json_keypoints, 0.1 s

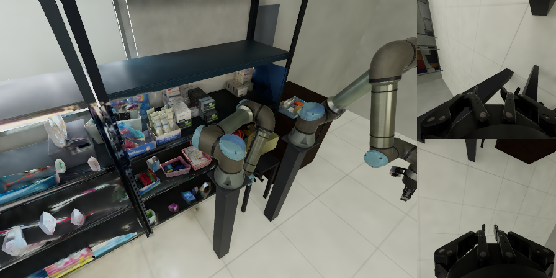R -523 -416 -46, -15 -26 -95, 21 -95 22, 24. L 84 -87 -350, -53 -44 -73, 72 23 -66, 60. Camera -482 711 785, 65 -42 -64, -54 -84 1
{"right": {"points": [-505.3, -385.2, 68.8, -528.1, -395.0, -50.7, -518.6, -437.3, -40.7]}, "left": {"points": [147.2, -33.8, -262.7, 112.9, -78.0, -376.2, 55.3, -96.1, -323.3]}}

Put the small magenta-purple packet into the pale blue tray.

{"right": {"points": [-505.1, -385.0, 68.8, -527.9, -395.2, -50.6, -518.6, -437.0, -40.8]}, "left": {"points": [121.7, 35.0, -277.2, 84.4, -1.7, -392.3, 28.1, -22.6, -339.7]}}
